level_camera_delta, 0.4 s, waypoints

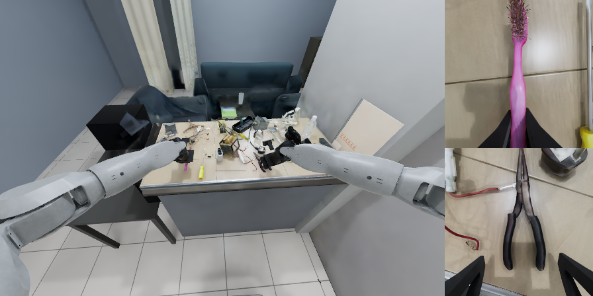R 249 648 541, -17 90 40, 93 1 38, 73. L -202 664 574, 2 92 40, 100 -1 -4, 12. Base. Head -3 45. Camera 704, 0 70 71, 100 0 0

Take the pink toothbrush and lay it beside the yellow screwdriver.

R503531506500500500501 L501510501500500500488 B500500500
